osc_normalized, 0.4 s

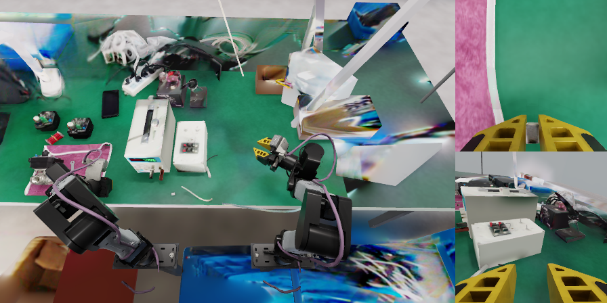R 321 -147 191, 53 85 -5, 84 -51 20, 24. L 247 411 36, 51 -6 -86, -4 -100 5, 9. Camera -110 -26 895, 51 -2 -86, 0 -100 2

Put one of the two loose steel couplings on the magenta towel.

[0.000, 0.000, 0.000, 0.000, 0.000, 0.000, 0.50, 0.164, 0.242, -0.012, 0.000, -0.004, 0.054, 1.00]
